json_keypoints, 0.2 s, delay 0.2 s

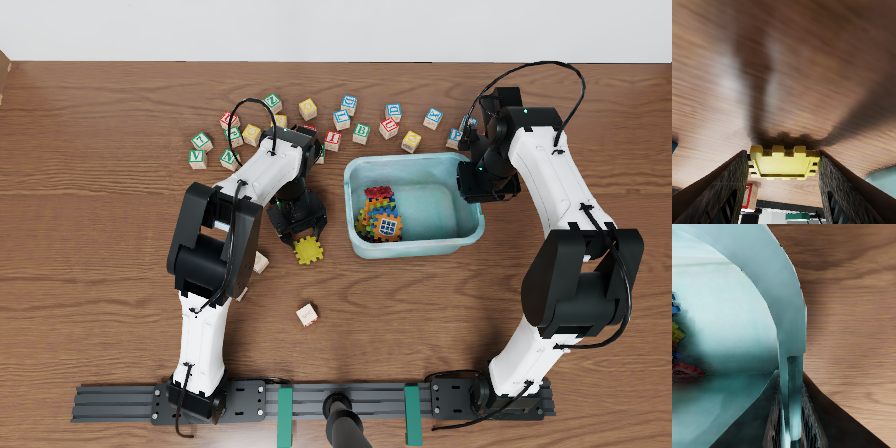R 364 -244 103, -1 1 -100, 6 -100 -1, 13. L 307 85 20, -37 -14 -92, 43 -90 -4, 50. Camera 20 37 893, 35 -2 -94, -1 -100 2
{"right": {"points": [365.3, -245.7, 223.1, 362.5, -228.0, 103.3, 364.5, -260.8, 102.9]}, "left": {"points": [352.1, 101.6, 130.2, 322.4, 53.7, 18.7, 292.0, 116.6, 21.7]}}

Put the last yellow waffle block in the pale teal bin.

{"right": {"points": [365.5, -245.7, 223.1, 362.8, -231.6, 103.3, 364.3, -257.2, 103.0]}, "left": {"points": [351.6, 89.8, 263.7, 333.8, 44.0, 150.4, 311.1, 97.6, 147.3]}}
